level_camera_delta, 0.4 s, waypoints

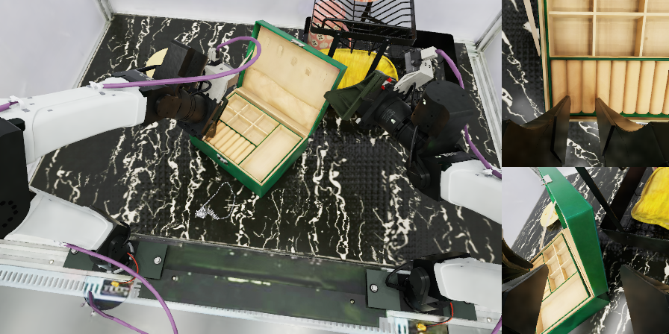R 187 506 436, -48 14 87, 75 58 32, 80. L -100 604 430, 36 81 46, 76 2 -65, 28. Camera 679, 0 88 48, 100 0 0

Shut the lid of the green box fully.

R499488502504500501501 L510506504503501494499
